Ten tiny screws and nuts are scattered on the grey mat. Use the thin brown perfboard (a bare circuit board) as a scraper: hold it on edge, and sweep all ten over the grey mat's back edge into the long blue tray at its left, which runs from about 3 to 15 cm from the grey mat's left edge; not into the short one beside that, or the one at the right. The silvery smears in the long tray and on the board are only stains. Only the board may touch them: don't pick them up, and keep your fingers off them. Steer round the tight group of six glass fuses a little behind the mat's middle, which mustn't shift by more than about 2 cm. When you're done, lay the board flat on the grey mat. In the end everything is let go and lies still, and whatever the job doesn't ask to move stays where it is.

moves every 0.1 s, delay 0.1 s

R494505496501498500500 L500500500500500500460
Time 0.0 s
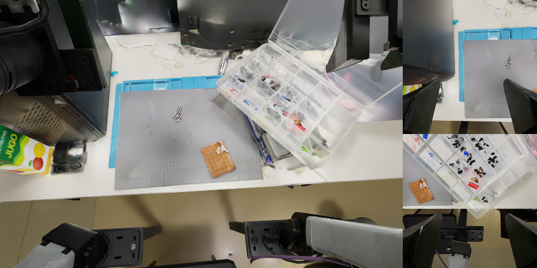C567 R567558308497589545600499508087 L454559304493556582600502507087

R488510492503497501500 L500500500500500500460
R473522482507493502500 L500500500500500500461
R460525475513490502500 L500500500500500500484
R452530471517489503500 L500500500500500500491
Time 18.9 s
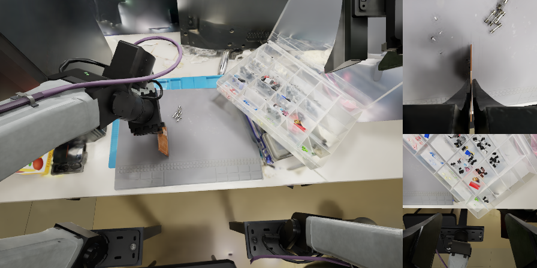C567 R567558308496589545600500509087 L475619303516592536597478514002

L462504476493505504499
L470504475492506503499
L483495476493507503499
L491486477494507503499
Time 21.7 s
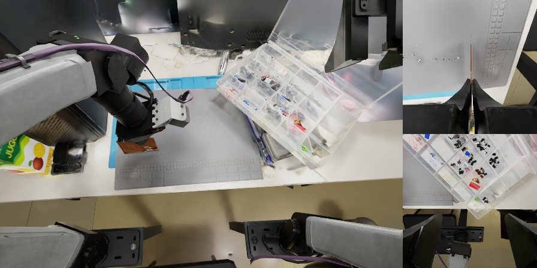C567 R567558308497589545600499509087 L470614293529595489512485402002

L503510491496502497499
L501515491496501498499
L501519492496500498499
L501520494497500499499
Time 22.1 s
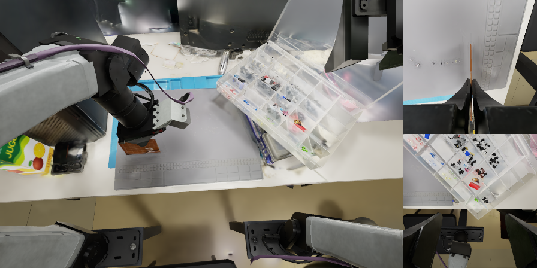C567 R567558308497589545600499509087 L470617291530594486510482402002

L502515496
L502510497
L501506497
L501506497
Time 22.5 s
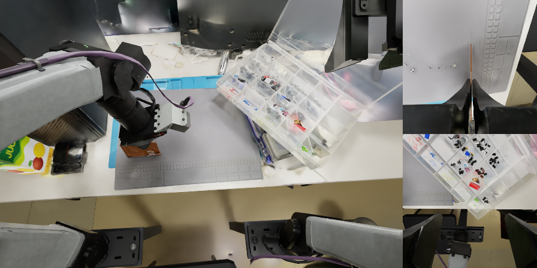C567 R567558308497589545600499509087 L471619291531594486510482402002

L501506497
L501506497
L501506497
L500506496
L500506496
L500506496
L500506496
L499506496
L499506502
L498506508
L497506519
L497505529
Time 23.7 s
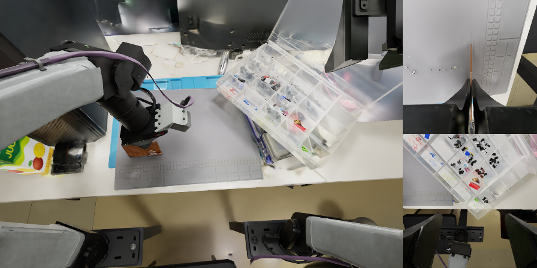C567 R567558308497589545600499509087 L471619292531594484510480402002

L495504537
L493504541
L491503543503500500499
L489502543504501501499
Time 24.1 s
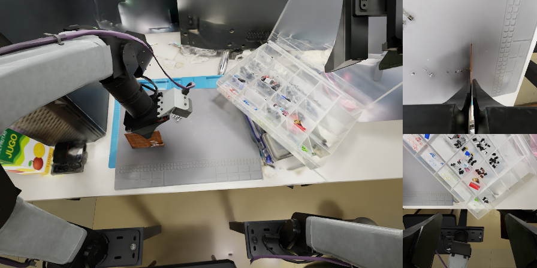C567 R567558308497589545600499509087 L472620301533593481510477403002

L488502544504501501499
L488502545504501502499
L487501544503501502499
L486501542502501503499
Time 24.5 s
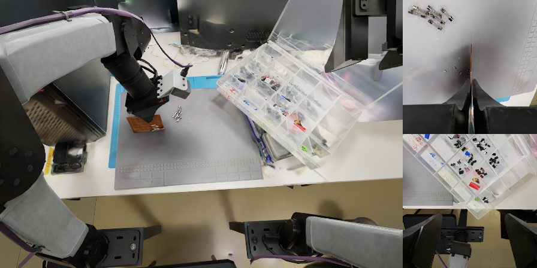C567 R567558308497589545600499509087 L471619313534593484510479403002

L485501539501501503499
L484500537
L483500536
L483500535500500503499
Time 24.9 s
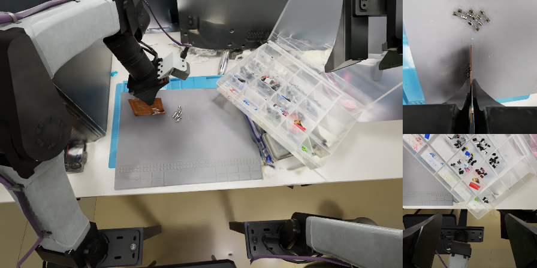C567 R567558308497589545600499509087 L471619325535593485509481402002

L483500533
L483501530499500502499
L484502519498500503499
L484502513498500502499
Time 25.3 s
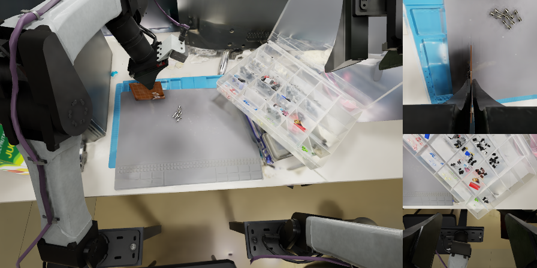C567 R567558308497589545600499509087 L469618339536593489509484402002

L484502510499500502499
L485502509
L485501509500499502499
L486501507500499502499
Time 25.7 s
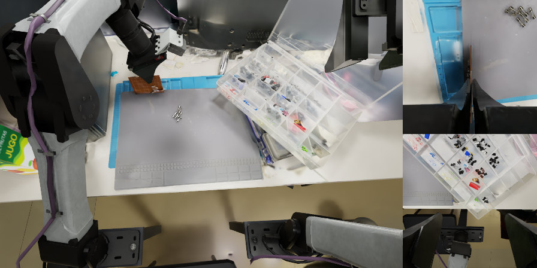C567 R567558308497589545600499509087 L468617343536593490508486401002

L487501507500499502499
L487501506500499502499
L487500506500499502499
L488499506500498502499
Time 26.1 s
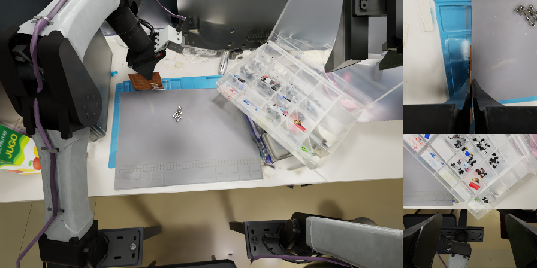C567 R567558308497589545600499509087 L468618345537593492508488401002

L488496506
L488497502
L488498498498498503499
L488499494497498503499
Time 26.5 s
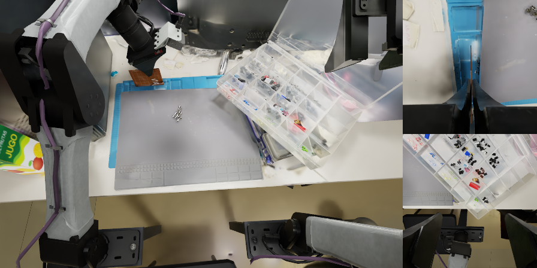C567 R567558308497589545600499509087 L468618349537593495508492401002

L488499494497498503499
L488499494497498503499
L488499494497498503499
L489499494497499502499
L492499494497499502499
L496498496
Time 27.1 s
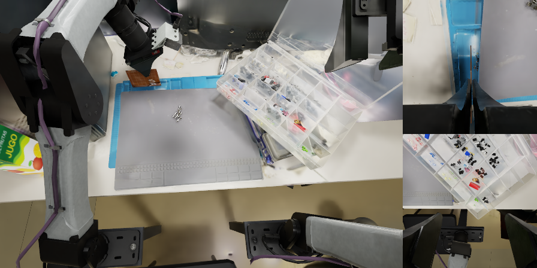C567 R567558308497589545600499509087 L465618348535593494510490401002

L500499498
L501498501
L502499502
L502500502
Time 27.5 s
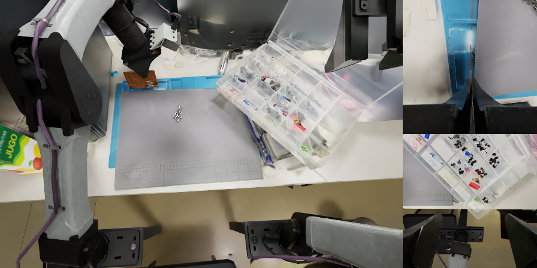C567 R567558308497589545600499509087 L464617347535594493510489401002

L502502501
L502502501
L502502501
hold
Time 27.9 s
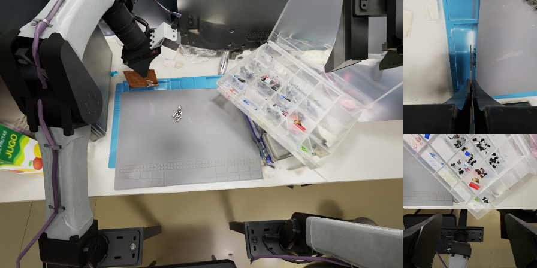C567 R567558308497589545600499509087 L464617347535594493510489401002

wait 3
L501492501503500499499
L501485502504500499499
L501475502507500498499
L501465503509500497499
L502467494515500498499
L504469484520500499499
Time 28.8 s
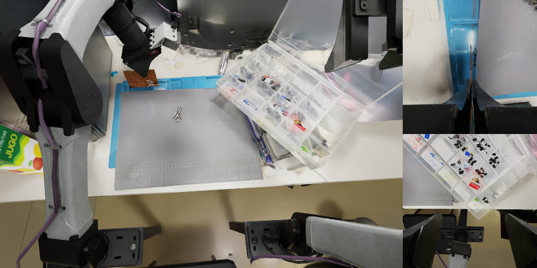C567 R567558308497589545600499509087 L464617347535594493510489401002

L505475470531500501499
L507479475544499503499
L511486476550499504499
L512487486555497504499
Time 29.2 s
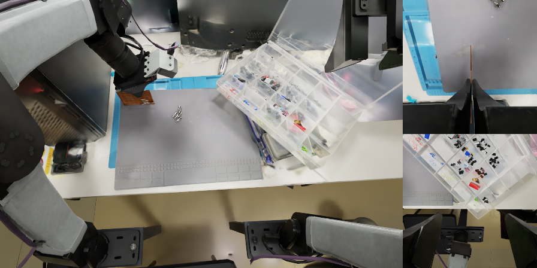C567 R567558308497589545600499509087 L464616322531595509507507400002

L510488492556496503499
L508488492556495502499
L507488495553494501499
L506492493548493500499
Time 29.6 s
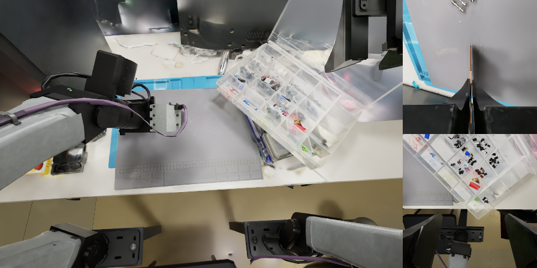C567 R567558308497589545600499509087 L467620309526584548501549413002

L503498498541493499499
L501503499535493497499
L498504503526493496499
L497506503519494496499
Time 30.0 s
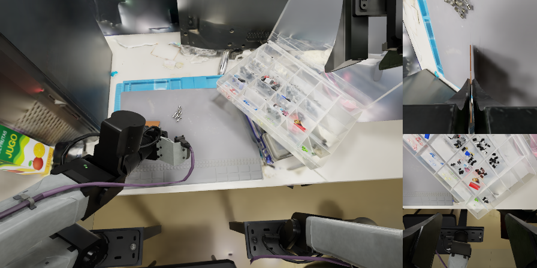C567 R567558308497589545600499509087 L469623306525563574500576435002

L497501504512495496499
L496499501508496496499
L495500496504497497499
L495501495503497498499
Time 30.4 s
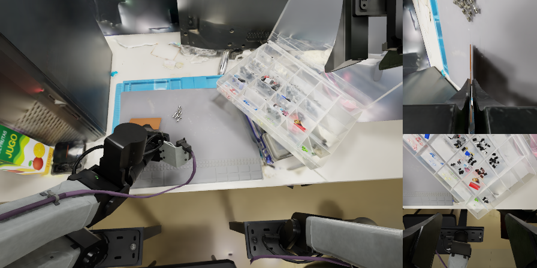C567 R567558308497589545600499509087 L469624308524557579503581441002

L495501495502497498499
L495500495502497498499
L495500496501497498500
L496500497
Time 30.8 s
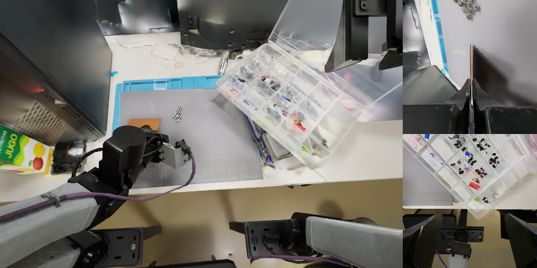C567 R567558308497589545600499509087 L468625308524555580504582442002

L497500497
L499500498
hold
hold
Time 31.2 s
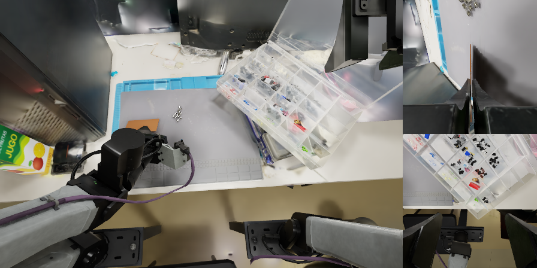C567 R567558308497589545600499509087 L468625307523555580506582443002

L500500500500501500528
L500500500500501500528
L501498501501501500521
L504492505503501499500
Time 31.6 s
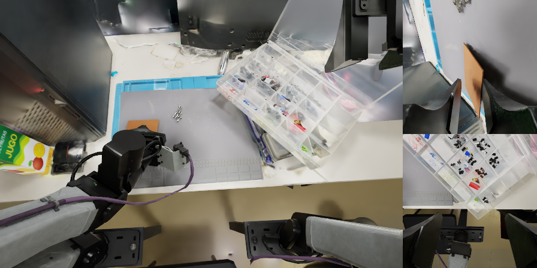C567 R567558308497589545600499509087 L467627305521558579505580440028

L504490507504501498500
L504491507504501498500
L504491506504501498500
L506491501504501498500
L506491496504501499500
L505493486503501499500
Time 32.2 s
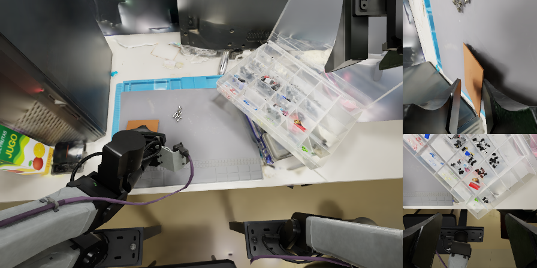C567 R567558308497589545600499509087 L468625305523556579505581441029

L502498477
L496502470498498501500
L493503469496496503500
L490490475495495504500
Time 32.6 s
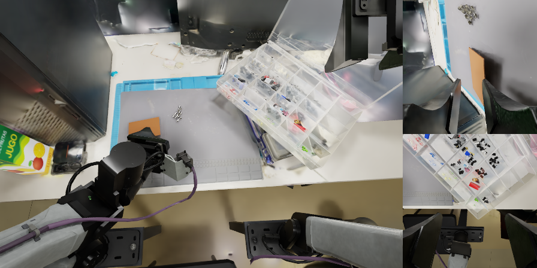C567 R567558308497589545600499509087 L472619300529550582506584447029

L487480480494495505500
L486467487493494506500
L489456491494495506500
L490465491493496507500
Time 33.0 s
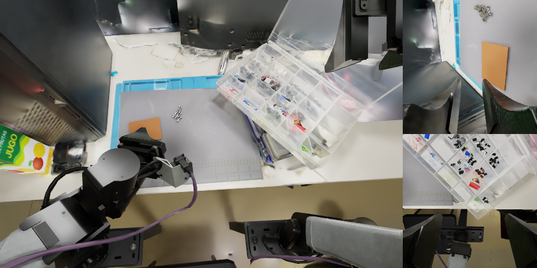C567 R567558308497589545600499509087 L472605297528548583509585448029

L488478490492497507500
L488496490492497507500
L490504492493497506500
L492505495495497505500
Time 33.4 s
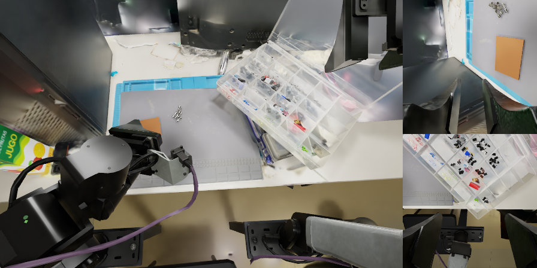C567 R567558308497589545600499509087 L470600295526552581506583444029

L495501497497498503500
L496498499499498502500
L497497500
L498497501
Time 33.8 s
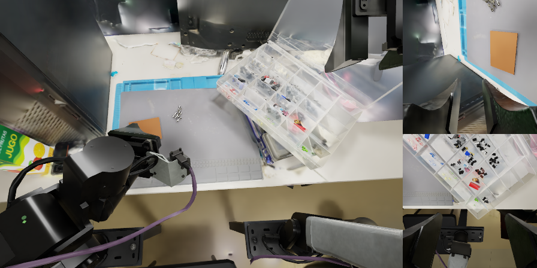C567 R567558308497589545600499509087 L469600294524555580505582443029

L499498500
hold
hold
hold
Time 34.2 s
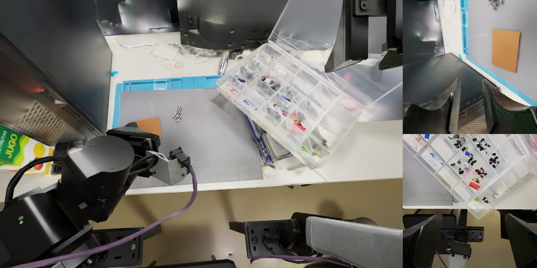C567 R567558308497589545600499509087 L469599294523554581505582443029

hold
hold
hold
hold
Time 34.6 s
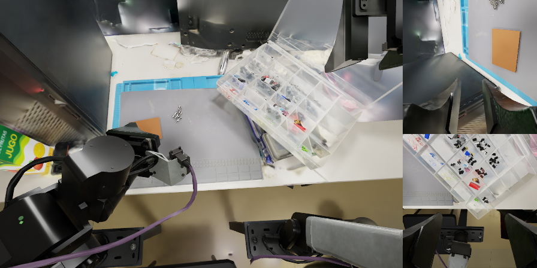C567 R567558308497589545600499509087 L469599294523554581505582443029

hold
hold
hold
hold
